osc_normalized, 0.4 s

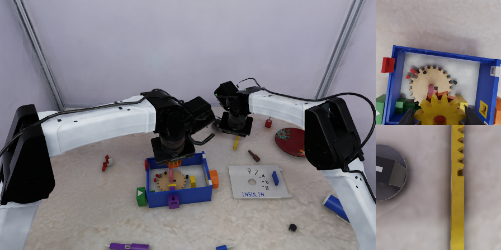R 509 -161 64, 47 -10 -88, -29 -96 -4, 36. L 311 54 151, 44 5 -90, 27 -96 8, 47. Camera -169 10 665, 77 0 -64, 0 -100 0

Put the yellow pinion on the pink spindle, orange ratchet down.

[-0.001, 0.002, -0.001, 0.006, 0.004, 0.001, 0.27, 0.000, 0.000, 0.009, 0.000, 0.004, -0.004, 0.14]
